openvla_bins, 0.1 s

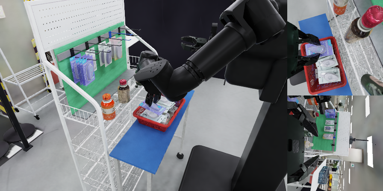R 205 -320 1129, -96 -21 20, 29 -59 76, 89. L 45 49 1035, -11 81 57, 70 -35 63, 32. Camera 618, 0 -84 -54

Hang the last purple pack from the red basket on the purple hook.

128 128 128 128 128 128 255 128 130 129 128 130 127 53
